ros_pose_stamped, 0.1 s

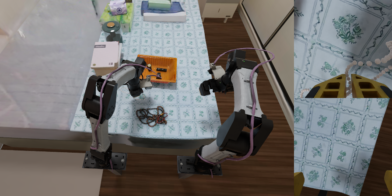R 315 -282 198, 27 9 -96, 25 -97 -1, 94. L 360 110 70, 9 2 -100, -90 -43 -9, 5. Camera -138 14 843, 52 3 -85, 5 -100 0
right_pose: {position: {x: 0.3147, y: -0.2821, z: 0.1975}, orientation: {x: -0.981, y: -0.126, z: -0.143, w: 0.026}}
right_gripper: {position: 0.0940}
left_pose: {position: {x: 0.3604, y: 0.1098, z: 0.0698}, orientation: {x: -0.844, y: 0.535, z: -0.034, w: 0.033}}
left_gripper: {position: 0.0053}

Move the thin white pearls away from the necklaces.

right_pose: {position: {x: 0.3147, y: -0.2821, z: 0.1975}, orientation: {x: -0.981, y: -0.126, z: -0.142, w: 0.026}}
right_gripper: {position: 0.0944}
left_pose: {position: {x: 0.3789, y: 0.1225, z: 0.0507}, orientation: {x: -0.835, y: 0.547, z: -0.032, w: 0.041}}
left_gripper: {position: 0.0000}
